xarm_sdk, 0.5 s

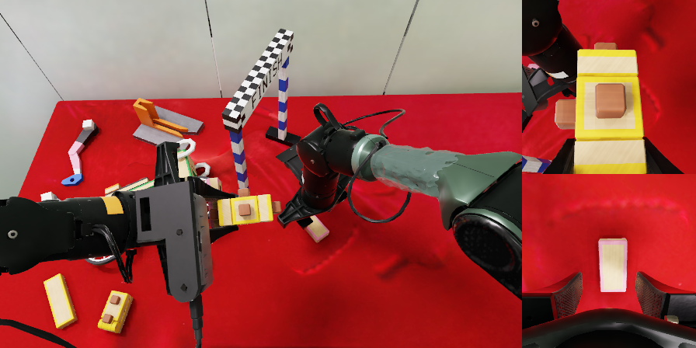R 317 -85 47, 1 -2 -100, -57 82 -2, 55. L 207 55 288, 34 -69 -64, -92 -9 -39, 31. Camera 13 -3 693, 52 3 -85, -1 -100 -4
right.set_servo_cartesian([316.8, -85.3, 47.3, -179.0, -0.3, -145.5])
right.set_gripper_position(468)
left.set_servo_cartesian([207.0, 54.7, 287.6, -148.8, -41.6, -106.3])
left.set_gripper_position(264)

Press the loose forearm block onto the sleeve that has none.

right.set_servo_cartesian([317.3, -82.7, 41.5, -179.1, -0.6, -145.3])
right.set_gripper_position(471)
left.set_servo_cartesian([206.6, 54.8, 288.7, -148.7, -41.8, -106.4])
left.set_gripper_position(0)
